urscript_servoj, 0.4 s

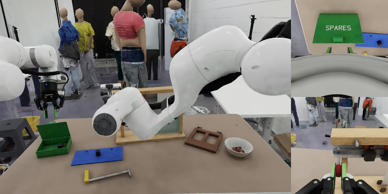R joints 28 19 32 -108 -104 123 122, 535 124 216, 96 8 -27, 8 -100 -1, 14. L joints 4 29 1 -72 -3 72 -4, 564 447 175, -48 -8 -87, 17 -99 0, 43. Camera -268 -27 581, 93 1 -37, -1 -100 -4
servoj([0.4896, 0.3381, 0.5604, -1.8883, -1.8160, 2.1515, 2.1329]) # right
rq_move(214) # right
servoj([0.0722, 0.5056, 0.0159, -1.2624, -0.0538, 1.2618, -0.0763]) # left
rq_move(132) # left

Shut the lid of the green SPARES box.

servoj([0.4888, 0.3550, 0.5513, -1.8672, -1.8296, 2.1593, 2.1279]) # right
rq_move(255) # right
servoj([0.0823, 0.6078, 0.0142, -1.1180, -0.0581, 1.1570, -0.0733]) # left
